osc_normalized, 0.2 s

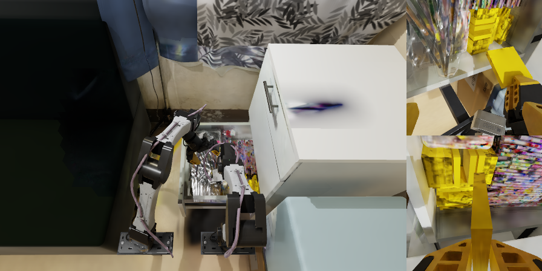R 266 -217 381, 26 -36 -90, 97 13 22, 12. L 336 -82 411, -31 -55 -77, 14 -83 54, 90. Camera -117 -44 1299, 54 -2 -84, 0 -100 2

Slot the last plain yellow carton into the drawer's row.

[0.028, -0.103, -0.080, 0.111, 0.153, -0.082, 1.00, 0.002, 0.036, 0.008, 0.000, 0.000, 0.000, -0.92]
